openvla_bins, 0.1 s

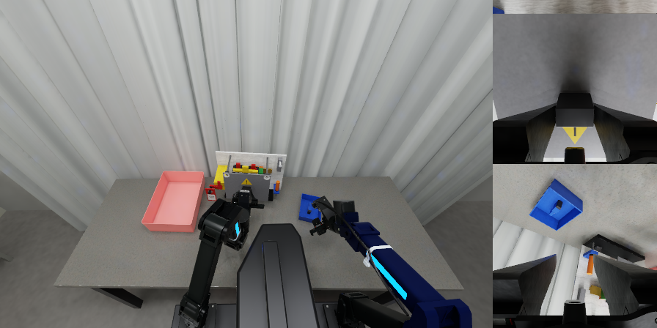R 305 222 827, -8 9 99, -91 41 -11, 44. L 0 130 962, 9 -72 69, -100 -6 7, 40. Camera 996, -1 -70 -72

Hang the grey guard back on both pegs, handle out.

128 128 128 128 128 128 138 128 126 129 128 128 128 0
